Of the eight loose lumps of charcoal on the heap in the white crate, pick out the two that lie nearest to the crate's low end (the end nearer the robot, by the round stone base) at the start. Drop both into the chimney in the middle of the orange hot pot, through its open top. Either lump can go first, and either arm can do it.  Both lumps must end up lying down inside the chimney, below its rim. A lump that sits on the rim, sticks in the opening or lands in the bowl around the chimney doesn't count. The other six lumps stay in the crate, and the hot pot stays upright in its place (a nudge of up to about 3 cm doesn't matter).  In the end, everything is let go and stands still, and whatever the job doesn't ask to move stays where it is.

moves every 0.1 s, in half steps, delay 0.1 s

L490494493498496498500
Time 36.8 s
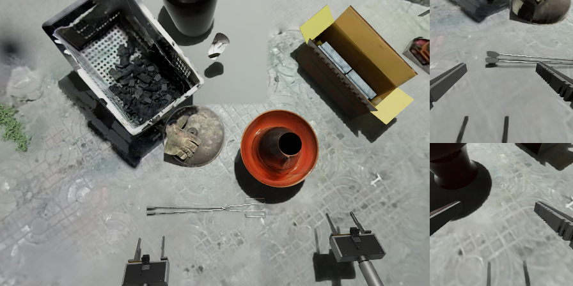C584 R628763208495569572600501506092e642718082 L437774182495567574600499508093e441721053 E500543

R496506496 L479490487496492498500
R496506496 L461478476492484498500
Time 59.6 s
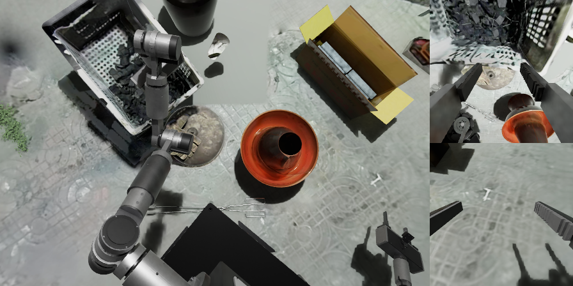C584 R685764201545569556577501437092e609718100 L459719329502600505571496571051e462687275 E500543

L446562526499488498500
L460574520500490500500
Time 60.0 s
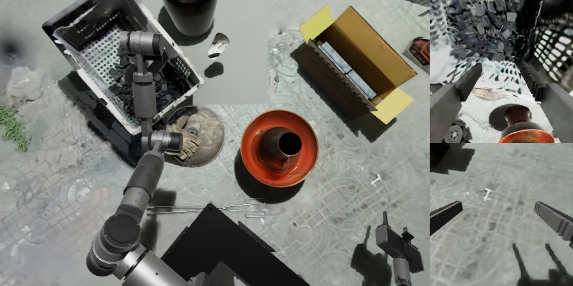C584 R685764201545569556577501437092e609718100 L448734335502600505564495577051e455691273 E500543

L500616500499490498500
L501618502500490500500
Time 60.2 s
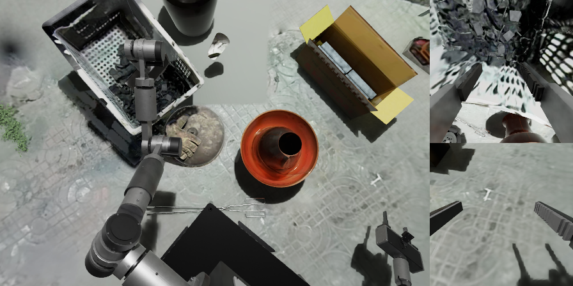C584 R685764201545569556577501437092e609718100 L447746335502600504561495579051e454695269 E500543

L503606500
L503594500497498500500
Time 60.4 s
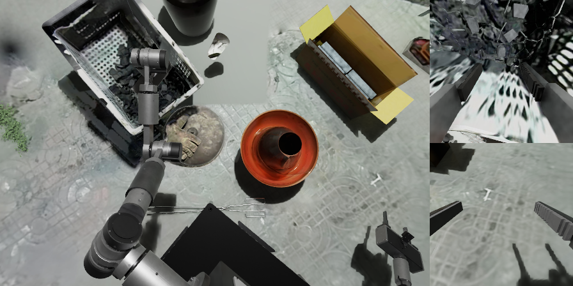C584 R685764201545569556577501437092e609718100 L448758336502600505559495581051e454698266 E500543

L503584500
L501576502
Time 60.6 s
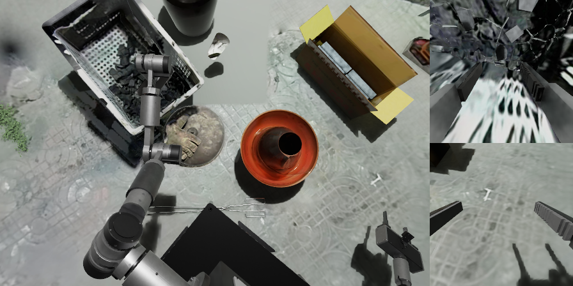C584 R685764201545569556577501437092e609718100 L448768336502600503558496581051e454700265 E500543

L501554502
L501532502
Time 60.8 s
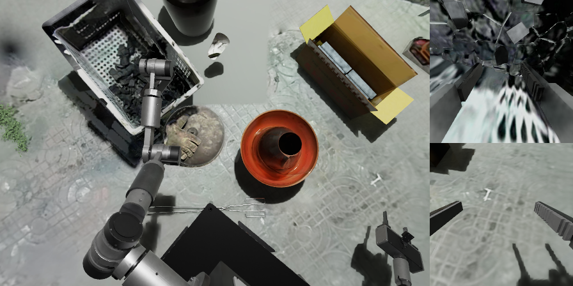C584 R685764201545569556577501437092e609718100 L448776336503600503558496581051e453700264 E500543

L500514500
hold
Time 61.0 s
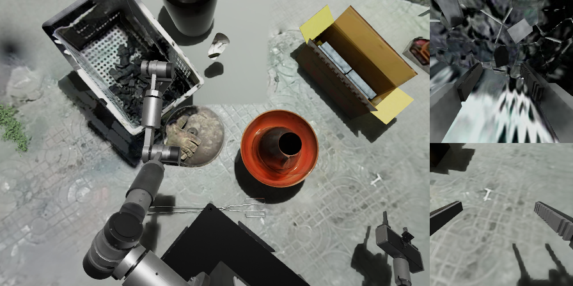C584 R685764201545569556577501437092e609718100 L448778336503600503558496581051e453700264 E500543

hold
hold
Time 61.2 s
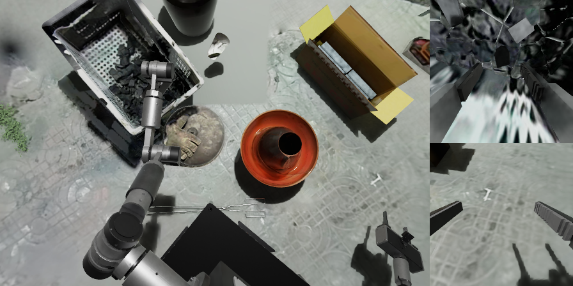C584 R685764201545569556577501437092e609718100 L448779336503600503558496581051e453700264 E500543

L500510503
L498520504503498500500
L498528504
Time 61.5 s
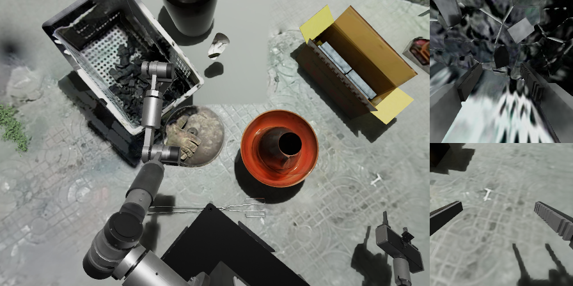C584 R685764201545569556577501437092e609718100 L448780336503600503558496581051e453700264 E500543

L497534505
L498534504
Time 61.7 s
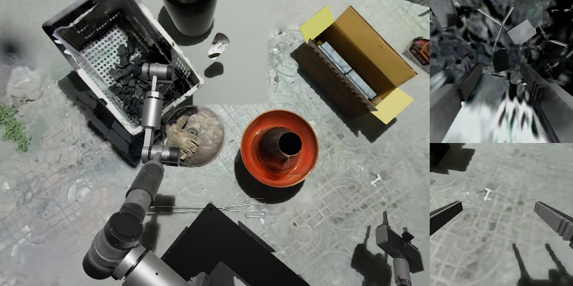C584 R685764201545569556577501437092e609718100 L448784336502600504557495582051e453700264 E500543

L500530503
L501526502
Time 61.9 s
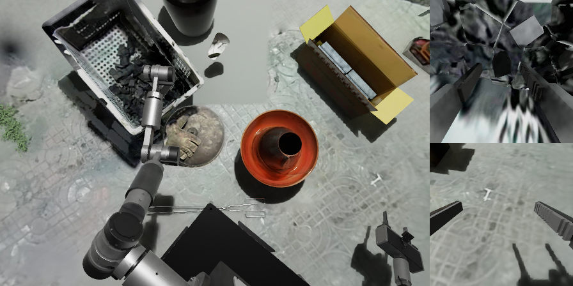C584 R685764201545569556577501437092e609718100 L448787337502600504558495582051e452700264 E500543

L501522502
L500510500500500500460
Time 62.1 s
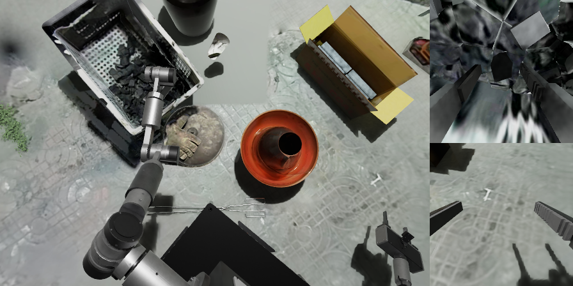C584 R685764201545569556577501437092e609718100 L448790337502600504558495582051e452700265 E500543

L500502500500500500460
L500500500500500500460
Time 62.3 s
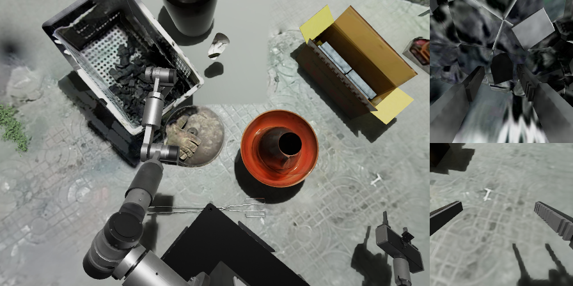C584 R685764201545569556577501437092e609718100 L448791337502600504558495582034e452700265 E500543

L501500502500500500474
L500500500500500500474
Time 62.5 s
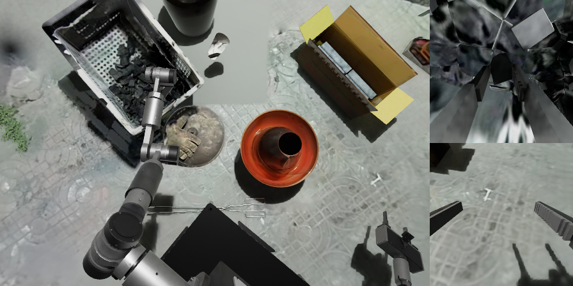C584 R685764201545569556577501437092e609718100 L448791337502600504558495582027e452700265 E500543

L500500500500500500474
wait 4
L500488500
L499476498
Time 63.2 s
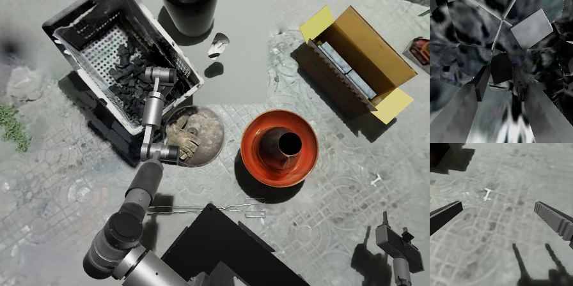C584 R685764201545569556577501437092e609718100 L448791337502600504558495582027e452699265 E500543

L497456497
L497438497
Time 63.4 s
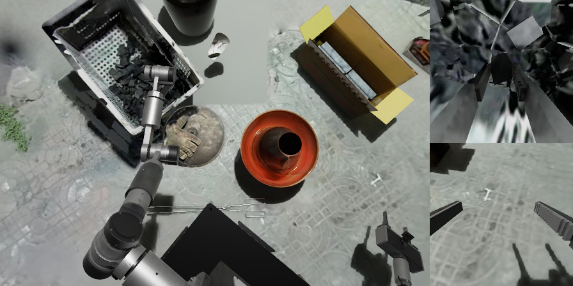C584 R685764201545569556577501437092e609718100 L448786337502600504557495582027e452700265 E500543

L497424497
L497416497500504500490
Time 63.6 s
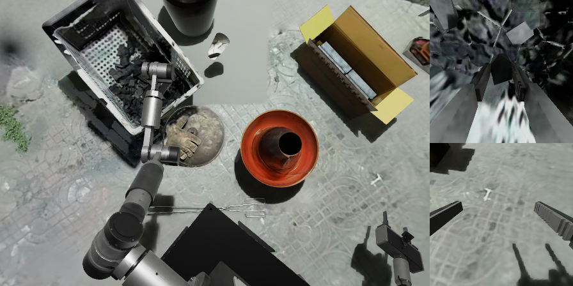C584 R685764201545569556577501437092e609718100 L448779337502600504557495582027e452700264 E500543

L497398497501508502490
L497382497501508502490
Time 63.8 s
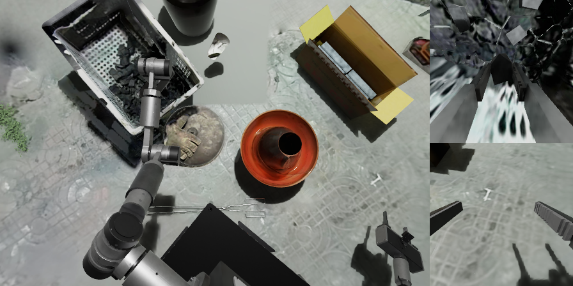C584 R685764201545569556577501437092e609718100 L447769336502600504559495580027e453700264 E500543

L499378498500506500490
L496372498500508500490
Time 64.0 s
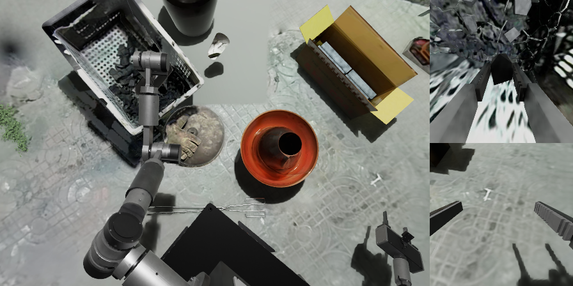C584 R685764201545569556577501437092e609718100 L447756335502600504561495579027e453698266 E500543

L508376494501508502490
L520384489501508502490
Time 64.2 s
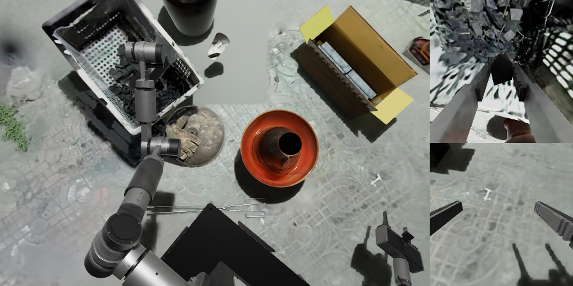C584 R685764201545569556577501437092e609718100 L447742335502600504564496577027e454694270 E500543

L538402480501510502490
L551414474501510502490
